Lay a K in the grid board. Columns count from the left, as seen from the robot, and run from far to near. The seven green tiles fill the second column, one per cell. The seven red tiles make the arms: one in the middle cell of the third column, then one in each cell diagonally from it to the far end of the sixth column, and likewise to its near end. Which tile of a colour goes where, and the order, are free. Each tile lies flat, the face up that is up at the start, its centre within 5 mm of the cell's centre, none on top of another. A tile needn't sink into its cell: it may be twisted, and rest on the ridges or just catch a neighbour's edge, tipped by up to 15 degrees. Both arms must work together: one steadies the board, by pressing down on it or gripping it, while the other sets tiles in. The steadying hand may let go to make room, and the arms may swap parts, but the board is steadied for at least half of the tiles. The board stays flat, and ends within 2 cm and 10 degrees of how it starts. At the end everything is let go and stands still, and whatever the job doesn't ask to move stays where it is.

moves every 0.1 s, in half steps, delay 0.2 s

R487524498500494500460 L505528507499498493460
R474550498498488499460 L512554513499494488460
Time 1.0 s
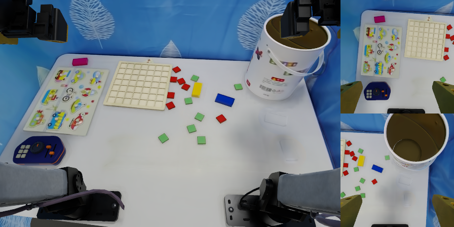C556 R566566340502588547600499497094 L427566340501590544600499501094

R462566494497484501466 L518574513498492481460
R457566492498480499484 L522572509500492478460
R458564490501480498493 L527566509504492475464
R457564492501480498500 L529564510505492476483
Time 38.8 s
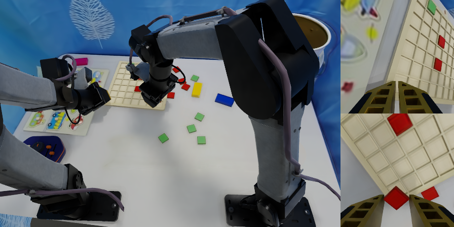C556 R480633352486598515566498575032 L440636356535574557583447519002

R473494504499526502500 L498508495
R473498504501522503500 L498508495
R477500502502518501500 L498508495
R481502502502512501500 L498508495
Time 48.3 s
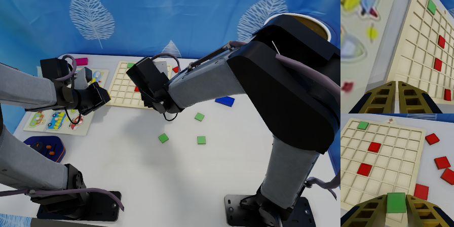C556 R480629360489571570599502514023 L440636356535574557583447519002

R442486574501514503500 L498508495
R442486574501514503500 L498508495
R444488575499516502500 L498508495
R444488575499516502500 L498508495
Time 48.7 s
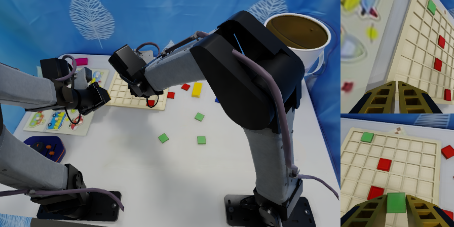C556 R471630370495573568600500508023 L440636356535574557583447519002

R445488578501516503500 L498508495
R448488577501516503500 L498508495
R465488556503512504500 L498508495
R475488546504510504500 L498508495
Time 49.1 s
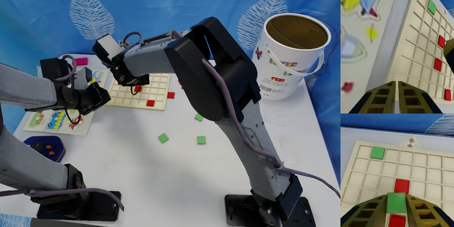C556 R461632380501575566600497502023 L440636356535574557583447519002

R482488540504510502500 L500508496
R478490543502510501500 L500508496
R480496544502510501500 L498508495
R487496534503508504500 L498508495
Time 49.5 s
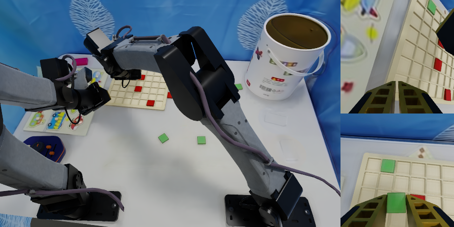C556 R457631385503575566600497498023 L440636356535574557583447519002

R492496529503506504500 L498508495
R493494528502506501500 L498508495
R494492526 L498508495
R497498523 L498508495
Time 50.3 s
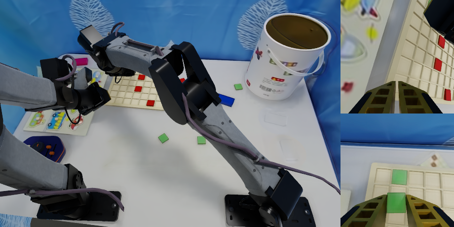C556 R453633390505576565600497496023 L440636356535574557583447519002

R504510513 L498508495
R506506514 L498508495
R510508512 L498508495
R509510509 L498508495
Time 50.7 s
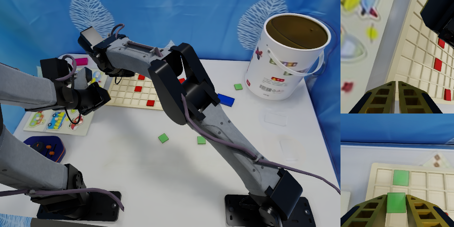C556 R452634390504575566600498496023 L440636356535574557583447519002

R509510509 L498508495
R509508509 L498508495
R511508510 L498508495
R509506509 L498508495
R507500508 L498508495
R506496510 L498508495
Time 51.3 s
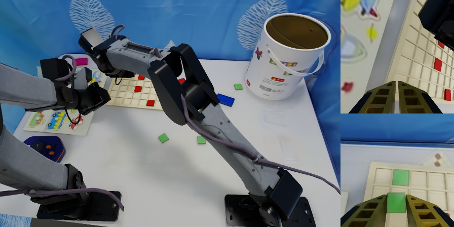C556 R452636390505575565600497496023 L440636356535574557583447519002

R504494509 L498508495
R502494505 L498508495
R496494503 L498508495
R496494500 L498508495
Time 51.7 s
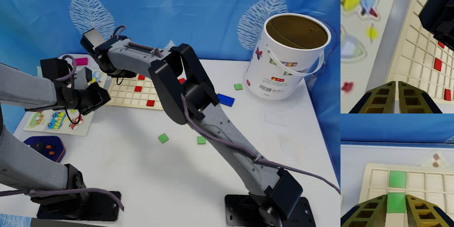C556 R454636391506575565600497495023 L440636356535574557583447519002

R497494501 L496508494
L496508494
L498508495
L498508495
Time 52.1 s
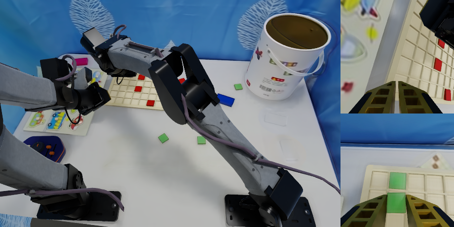C556 R453636391506575566600497494023 L440636356535574557583447519002

L498508495
L498508495
L498508495
R498498499500500500514 L498508495
R498498499500500500509 L498508495
R497464501502500505500 L498508495
R495432502507500508500 L498508495
R491404504511500514500 L500508496
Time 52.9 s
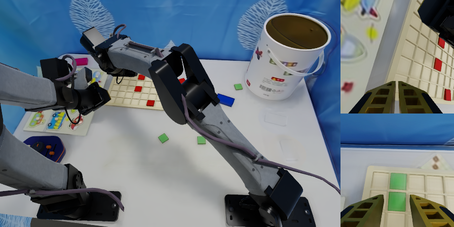C556 R453635392505575566600498494032 L440636356535574557583447519002

R488374510515500519500 L500508496
R514386507512490517500 L498508495
R545410505506482514500 L498508495
R573450497496472503500 L498508495
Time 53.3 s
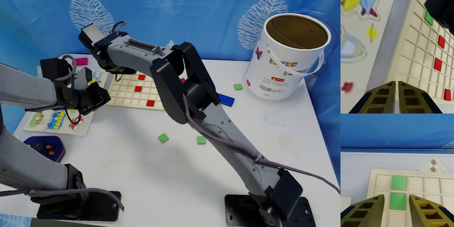C556 R452628393502572569600503495032 L440636356535574557583447519002

R587488492489466495500 L498508495
R582510488487462491500 L498508495
R573512481487458491500 L498508495
R566500480489456495500 L498508495
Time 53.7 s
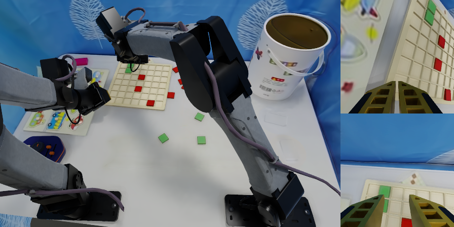C556 R466624395494573568600505504032 L440636356535574557583447519002

R566490480491454495500 L498508495
R567482482493454496500 L498508495
R567480482493454496500 L498508495
R564486481493454496500 L498508495
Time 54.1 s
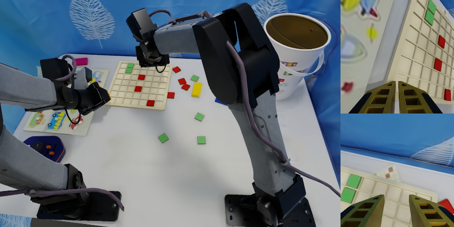C556 R480628394487577562598502519032 L440636356535574557583447519002

R560490479495454497500 L498508495
R533488479497462501500 L498508495
R520490479497468501500 L498508495
R511492479499470502500 L498508495
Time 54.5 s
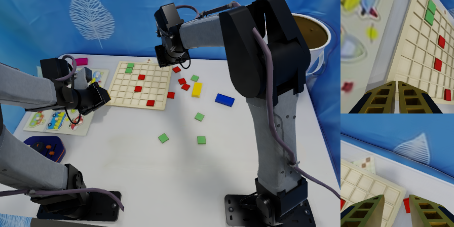C556 R493629394481580556594499533032 L440636356535574557583447519002

R514496480499472502500 L498508495
R522500482499474502500 L498508495
R517500484499476502500 L498508495
R509502482499478502500 L498508495
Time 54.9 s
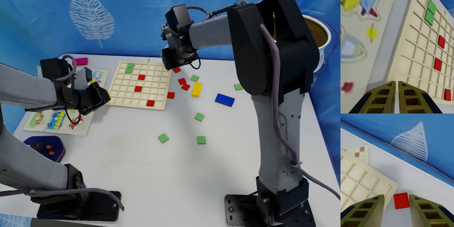C556 R496632394477582553591499542032 L440636356535574557583447519002

R501502480499480502500 L498508495
R499506479499482502500 L498508495
R498506481498486504500 L498508495
R500508482498488504500 L498508495
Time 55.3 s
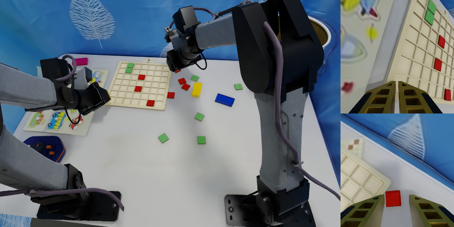C556 R498633393474582551588497548032 L440636356535574557583447519002

R497512483496488503500 L498508495
R498518481496490503500 L498508495
R498522481496492503500 L498508495
R497524479494492504500 L498508495
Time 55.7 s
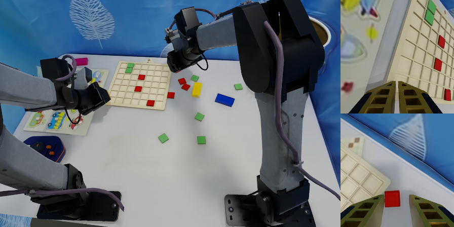C556 R498633394473581552587497550032 L440636356535574557583447519002

R500522478492492503500 L498508495
R499520479492492503500 L498508495
R499520479492492503500 L496508494
R499520479492494503500 L496508494
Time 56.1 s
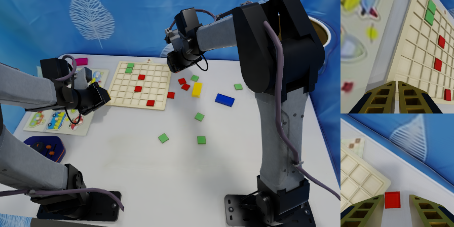C556 R498633394472581552586497550032 L440636356535574557583447519002

R497520479493494501500 L498508495
R498518481495494502500 L498508495
R499510488 L498508495
R498502495 L498508495
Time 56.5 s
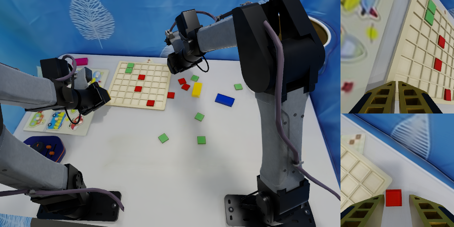C556 R498636392471582550585499552032 L440636356535574557583447519002

L498508495
L498508495
L498508495
L498508495
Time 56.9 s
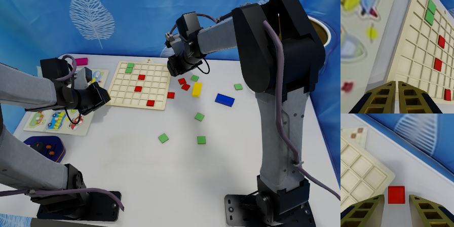C556 R498636391470582548585500553032 L440636356535574557583447519002

R502504501 L498508495
R502510501 L498508495
R500516500 L498508495
R501516498 L498508495
R501516498 L498508495
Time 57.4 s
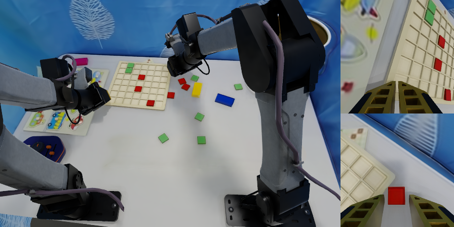C556 R498636391469581550585499553032 L440636356535574557583447519002

R502516496 L498508495
R501514498 L498506495
R501514498 L500508496
R501514498 L500508496
R501512498 L498508495
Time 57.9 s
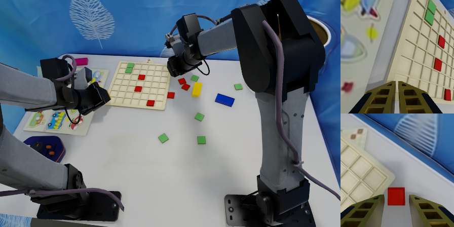C556 R498637391469581550585499553032 L440636356535574557583447519002

R502506501 L498508495
R500502500 L498508495
L498508495
R500502500498500499485 L498508495
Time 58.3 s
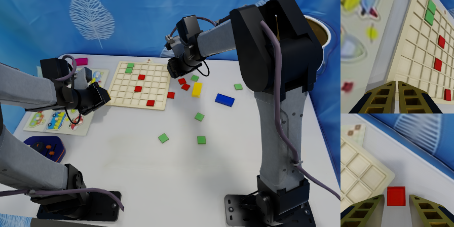C556 R498638391470582549585500553032 L440636356535574557583447519002

R500502500498500499485 L498506495
R499472502505500503493 L498508495
R497442505512500504494 L498508495
R495416511517500506494 L498508495
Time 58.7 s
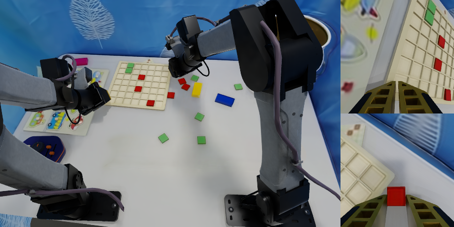C556 R498638391470582549585499553023 L440636356535574557583447519002

R493390519522500509494 L498508495
R480402517519516507504 L498506495
R467426512512530504500 L498508495
R461452511506544501500 L496508494
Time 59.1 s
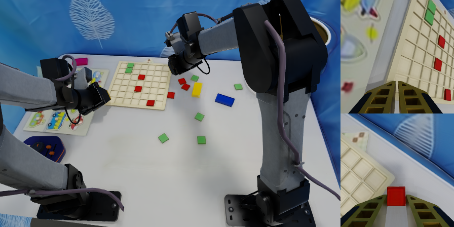C556 R498632392469579552585499552023 L440636356535574557583447519002

R450458511506550501500 L496508494
R455470513505554503500 L498506495
R466488514502556501500 L498508495
R471492512499556502500 L498508495
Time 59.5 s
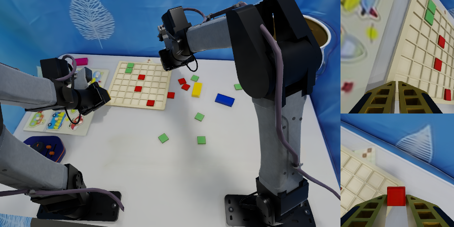C556 R490629392480580557593498536023 L440636356535574557583447519002

R470488514504556502500 L498508495
R465482516507554504500 L498506495
R465480516507552504500 L498508495
R477478515509540505500 L498508495
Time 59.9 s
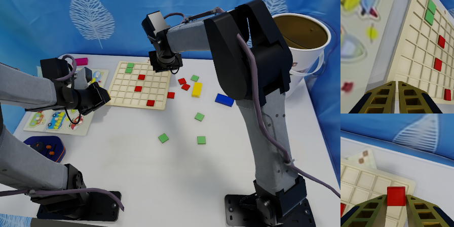C556 R486633391496583555599496513023 L440636356535574557583447519002

R481476515511534505500 L498508495
R485476512509530505500 L498508495
R481480511509526505500 L498508495
R479484507509522505500 L498508495
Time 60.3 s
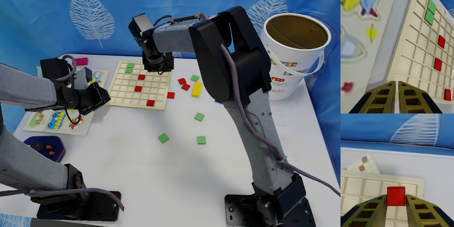C556 R484635392505584554600496496023 L440636356535574557583447519002

R484488505508516502500 L498508495
R487488507509510500500 L498508495
R491488509509506500500 L498506495
R490492506509504500500 L498508495
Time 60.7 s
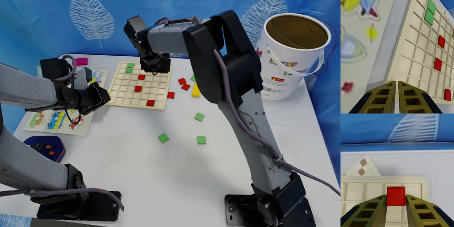C556 R483636392508584554599497489023 L440636356535574557583447519002

R490492506509504500500 L498508495
R492492503507504499500 L498508495
R493492501505504498500 L498506495
R494492499 L498508495
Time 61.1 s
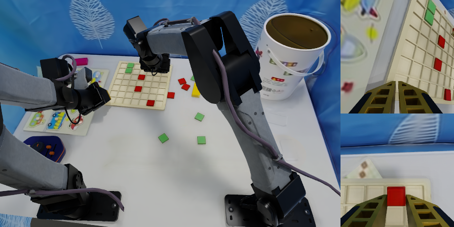C556 R482636393508583555599498488023 L440636356535574557583447519002

R494492499 L498508495
R494492499 L498508495
R494492499 L498506495
R496492503 L498506495
R498492504 L498508495
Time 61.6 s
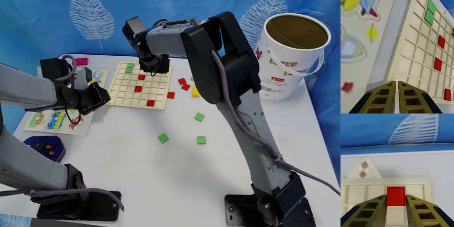C556 R482636392509582556599498487023 L440636356535574557583447519002

R500494504 L498508495
R498494504 L498508495
R498494504 L498506495
R498494504 L498508495
